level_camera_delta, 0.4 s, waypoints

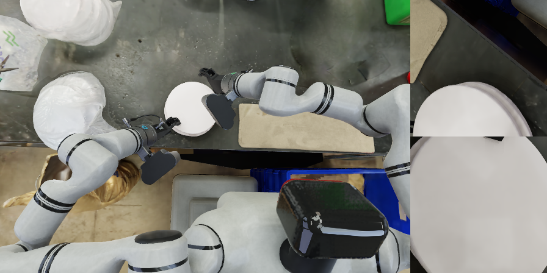R 81 692 263, -32 88 35, -59 -47 66, 62. L -30 682 117, 40 87 30, -68 50 -54, 36. Camera 723, 10 99 13, 99 -10 0

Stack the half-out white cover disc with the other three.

R489498491500500500500 L500500500500500500499
